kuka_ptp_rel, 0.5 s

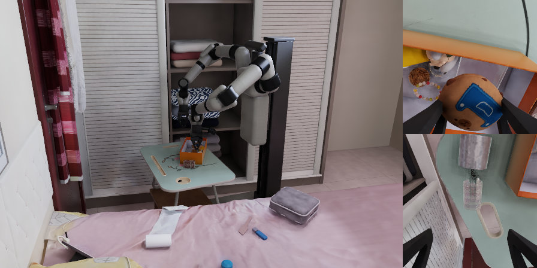R joints -77 75 -100 -96 -49 -38 -34, 284 -354 133, 0 -4 -100, 36 93 -4, 78. L joints -62 12 -91 -93 -41 -22 -64, 291 -97 83, 0 -1 -100, 28 96 -1, 47. Camera 927 1695 851, -33 -88 -34, -94 35 0

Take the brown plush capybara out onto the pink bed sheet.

R: GRIP(78.7)
L: PTP_REL {A1 -5.42, A2 7.19, A3 1.27, A4 -6.54, A5 4.00, A6 -1.42, A7 -0.32}
L: GRIP(1.8)
